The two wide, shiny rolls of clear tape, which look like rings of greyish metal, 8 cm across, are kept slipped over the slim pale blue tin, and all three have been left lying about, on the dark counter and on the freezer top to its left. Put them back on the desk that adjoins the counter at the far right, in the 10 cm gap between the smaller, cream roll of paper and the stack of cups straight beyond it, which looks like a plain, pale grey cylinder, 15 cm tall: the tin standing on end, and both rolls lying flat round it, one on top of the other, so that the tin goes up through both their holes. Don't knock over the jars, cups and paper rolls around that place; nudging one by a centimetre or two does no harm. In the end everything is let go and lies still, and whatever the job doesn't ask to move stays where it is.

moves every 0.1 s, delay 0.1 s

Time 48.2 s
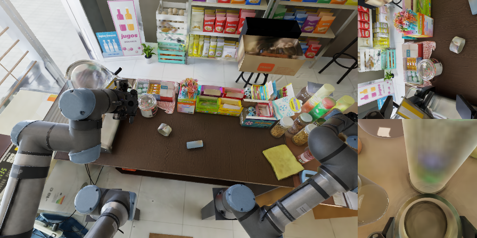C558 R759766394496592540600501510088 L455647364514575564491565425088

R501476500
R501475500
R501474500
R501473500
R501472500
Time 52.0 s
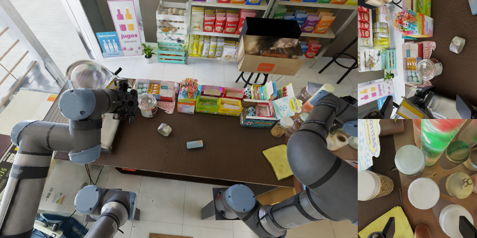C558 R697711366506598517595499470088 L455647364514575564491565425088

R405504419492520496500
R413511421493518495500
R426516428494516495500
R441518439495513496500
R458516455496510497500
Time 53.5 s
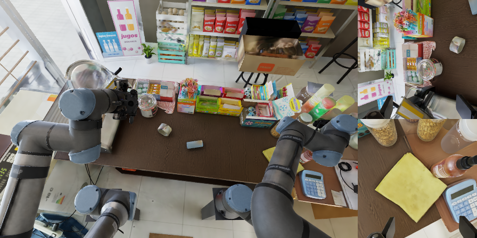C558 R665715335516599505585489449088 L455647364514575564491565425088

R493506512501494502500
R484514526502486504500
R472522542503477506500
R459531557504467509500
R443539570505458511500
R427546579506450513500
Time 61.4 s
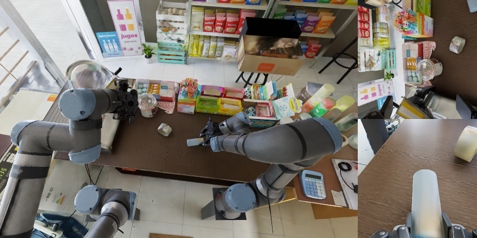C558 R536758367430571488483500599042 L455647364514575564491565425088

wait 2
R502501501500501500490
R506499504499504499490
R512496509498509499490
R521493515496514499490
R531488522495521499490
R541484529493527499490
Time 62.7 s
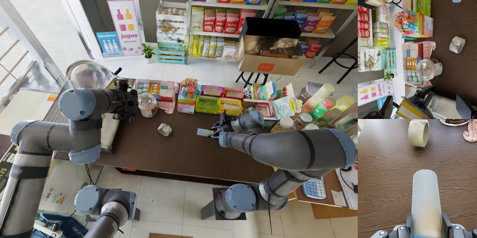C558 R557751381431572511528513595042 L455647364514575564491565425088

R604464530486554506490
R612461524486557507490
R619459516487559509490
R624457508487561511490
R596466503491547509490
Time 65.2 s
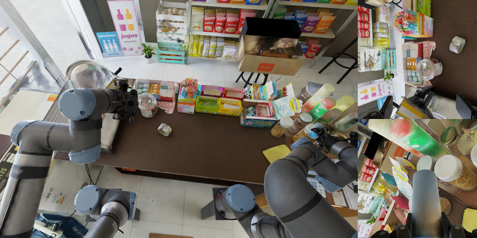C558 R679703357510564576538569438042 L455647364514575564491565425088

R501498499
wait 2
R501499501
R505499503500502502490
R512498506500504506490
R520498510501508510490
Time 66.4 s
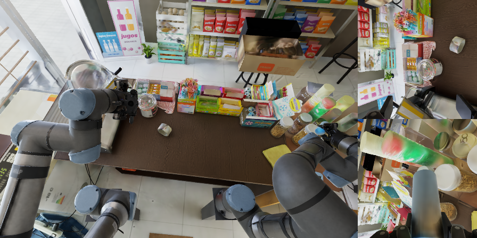C558 R690701362509564576514575435042 L455647364514575564491565425088

R566507530502525533490
R570511532502527535490
R574514533502529537490
R576519533502531538490
R577523533502532539490
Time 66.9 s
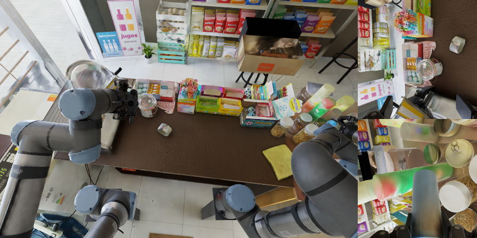C558 R711703373507567574470572438042 L455647364514575564491565425088

R577527532502533540490
R575531531502533540490
R573534529502533539490
R570537527501532538490
R567540525501531537490
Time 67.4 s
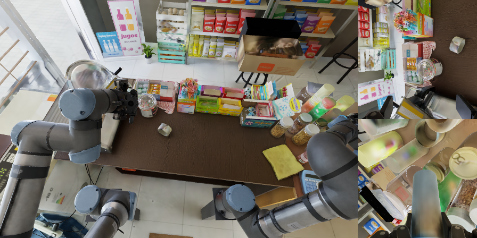C558 R733711383504568573425551457042 L455647364514575564491565425088

R562541522501530535490
R557542520501528533490
R551541517500526531490
R545539515500524528490
R538536512500521525490
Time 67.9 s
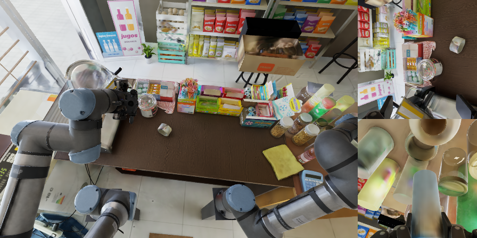C558 R750722390502570572404520483042 L455647364514575564491565425088

R531532510500518521490
R524526508500514517490
R517520505500510512490
R511514503500507508490
R506510502499504505490
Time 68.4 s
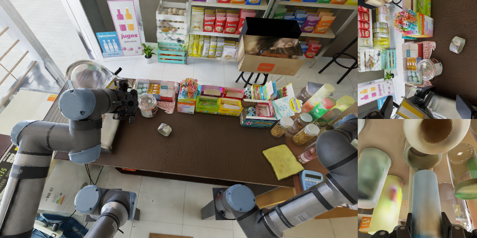C558 R758730393500570571400502498042 L455647364514575564491565425088

R503507501499502503490
R501505500
R500504500
R500504500
R500503500
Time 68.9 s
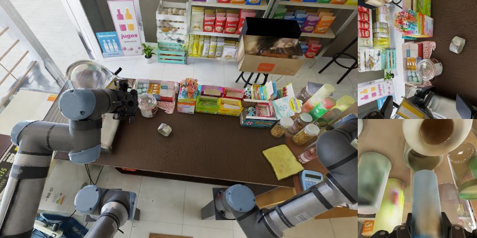C558 R759731393500571571400500500042 L455647364514575564491565425088

R500502500
hold
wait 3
R500506501
R500512501
R500514500
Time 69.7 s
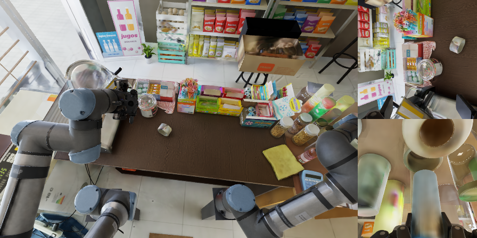C558 R759732393500571571400499500042 L455647364514575564491565425088

R499519500
R499521500
R499520500
R499521500
R499522500
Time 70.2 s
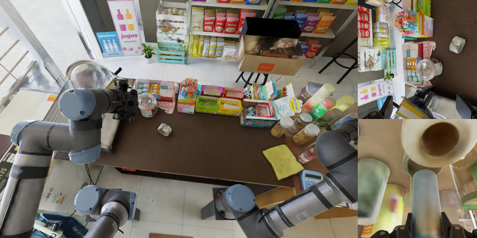C558 R759737393500571571400499500042 L455647364514575564491565425088

R500521499
R500522499
R500523499
R500521499
R500522499
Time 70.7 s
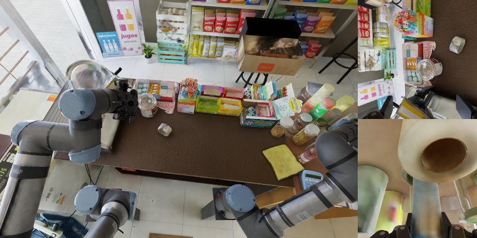C558 R759743394500571571400499500042 L455647364514575564491565425088

R500522499
R499519499
R499517499
R499516499
R500514499
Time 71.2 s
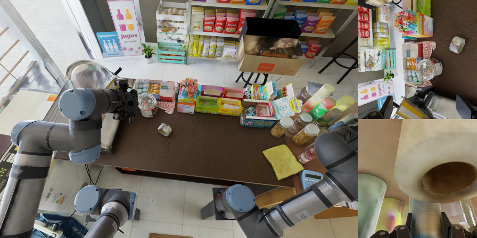C558 R759749393500571571400499500042 L455647364514575564491565425088

R500512499
R500510499
R500508499
R500505499
R500504499
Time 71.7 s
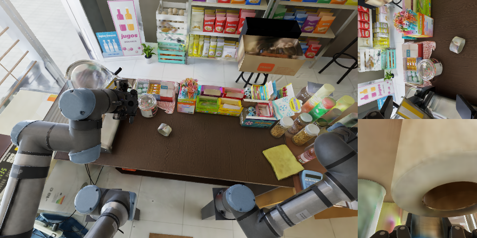C558 R759752394500571571400499500042 L455647364514575564491565425088

R500502499500500500540
R500502499500500500540
R500501499500500500540
R500501499500500500540
R500500500500500500540
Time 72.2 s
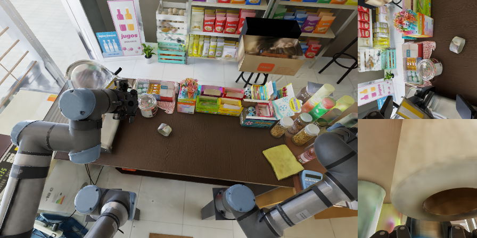C558 R759752393500571571400500500060 L455647364514575564491565425088

R499500500500500500528
R499500500500500500512
R500500500500500500505
R500499501500500500506
hold
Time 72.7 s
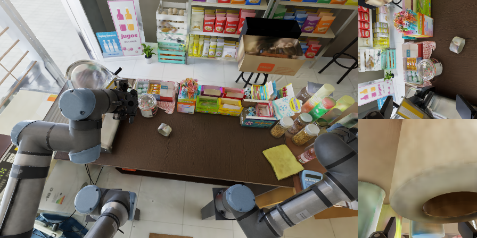C558 R759753393500571570400499500088 L455647364514575564491565425088

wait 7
R500494498
R500488497
R500483496
R500478495
R500478495
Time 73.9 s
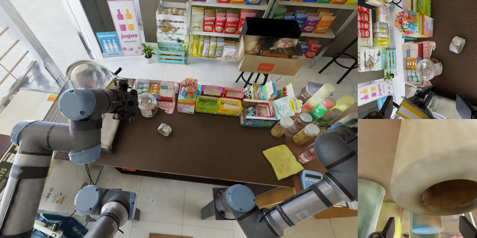C558 R759750393499571570400499500088 L455647364514575564491565425088

R500477495
R500476495
R500475495
R500474495
R500476495
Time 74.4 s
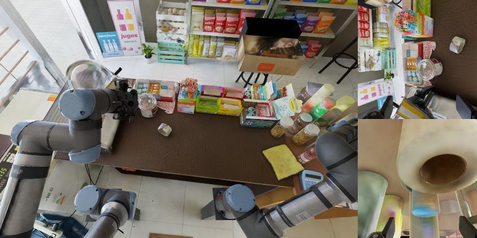C558 R759743392500571570400499500088 L455647364514575564491565425088

R500482496
R501488497
R501493498
R501496499
R500497499
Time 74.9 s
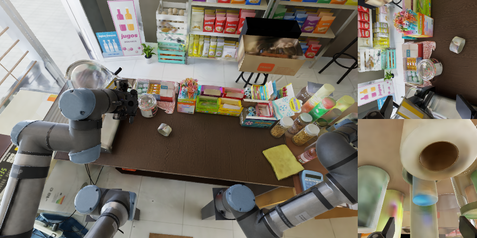C558 R759739391500571570400499500088 L455647364514575564491565425088

R500498499
R500498499
hold
hold
hold
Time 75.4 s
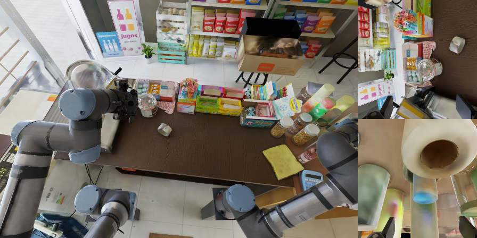C558 R759738391500571571400500500088 L455647364514575564491565425088

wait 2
R497498500
R488489501499498498500
R474476502498496497500
R457461502496493495500
R437447501494490493500
R417436497492487491500
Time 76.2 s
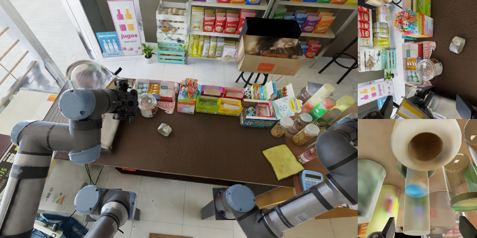C558 R752732391499572569400502496088 L455647364514575564491565425088

R398430491491485490500
R417445491492488492500
R405446483492486491500
R393450474491484490500
R375452464490482488500
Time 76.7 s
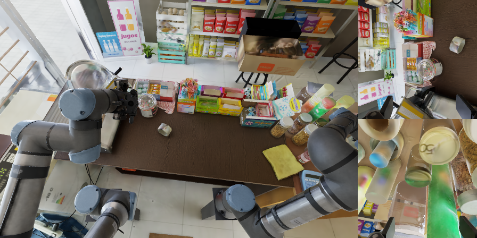C558 R725713387497578563402511482088 L455647364514575564491565425088

R398464468491485490500
R391471460491484490500
R387480452490483490500
R379487442490481489500
R404493452492485491500
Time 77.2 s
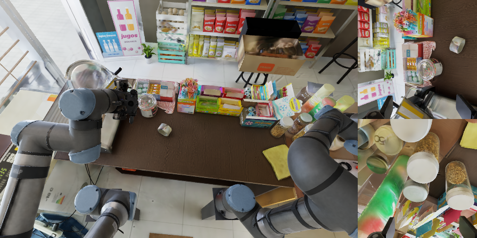C558 R691703373496584555409520464088 L455647364514575564491565425088

R405501447492484491500
R411509446492485491500
R413515443492484491500
R420519445493485492500
R433520452494487493500
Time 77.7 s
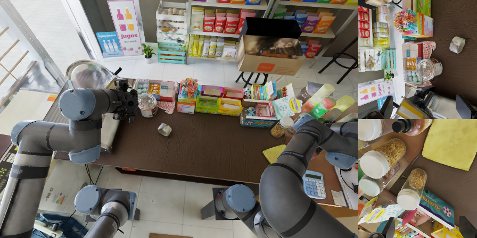C558 R663704355496588547419525447088 L455647364514575564491565425088

R451517464495490495500
R469513476497494497500
R483508486498496498500
R491505493
R496503497
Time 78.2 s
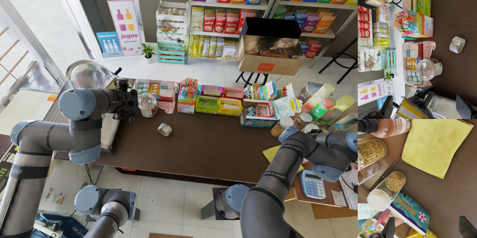C558 R652708346496590544424526440088 L455647364514575564491565425088

R498501499
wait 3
R500501502
R498503506499499500500
R495506513497496500500
R490511522495493499500
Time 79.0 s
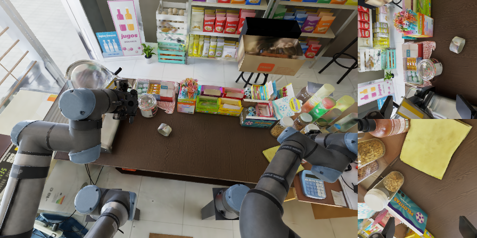C558 R651708346496590543425526439088 L455647364514575564491565425088

R485515532493490498500
R479518541491487497500
R472522550489484496500
R465525557487481494500
R456528564486478493500
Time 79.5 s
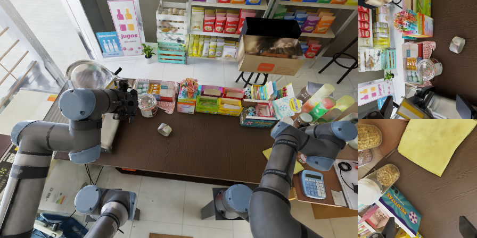C558 R645714357494594534435522427088 L455647364514575564491565425088

R447531569485475491500
R438532572484472489500
R428533575484470486500
R418534575485468484500
R407534574486466482500
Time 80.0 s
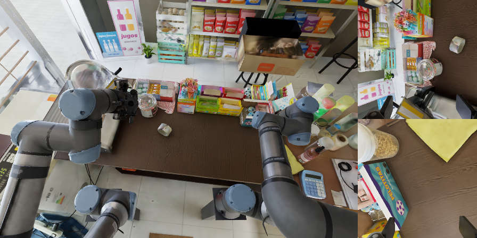C558 R626724377498599517460515409088 L455647364514575564491565425088

R397533572487464480500
R418525554491472484500
R410523550493471483500
R401523546494470481500
R385524545496467479500
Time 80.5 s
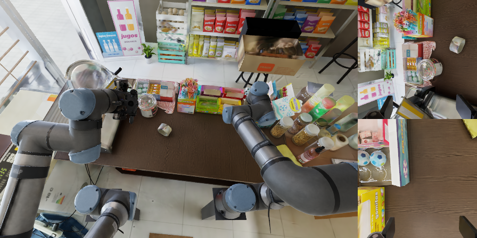C558 R598733394513599508495509401088 L455647364514575564491565425088

R406518535497473483500
R396518531499471482500
R387517525500469481500
R372518520502466479500
R396514514502473483500
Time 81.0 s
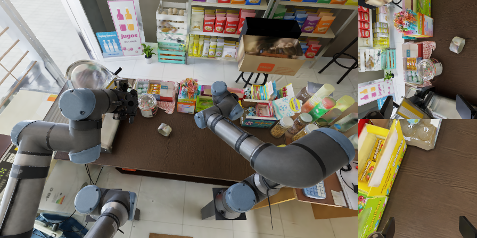C558 R566739403529595513528505404088 L455647364514575564491565425088

R389513507504471483500
R384512499506470483500
R373512492508467483500
R398509491507474486500
R395509484508474487500
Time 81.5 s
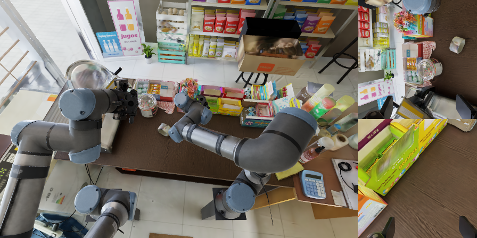C558 R531743403539587530558502418088 L455647364514575564491565425088

R395508478508474488500
R391508471509472488500
R390507466510472488500
R396507462510473489500
R407506461510476491500
